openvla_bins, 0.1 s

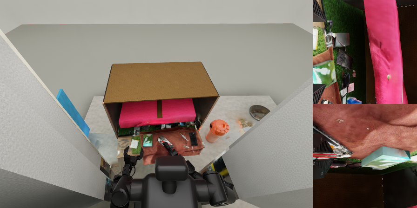R 83 386 1279, -47 -43 77, -11 -84 -54, 10. L -181 370 1160, 11 -54 83, 99 10 -7, 108. Camera 1262, 0 -64 -77

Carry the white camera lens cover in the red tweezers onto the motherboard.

129 129 128 128 128 128 22 128 128 128 128 128 128 255
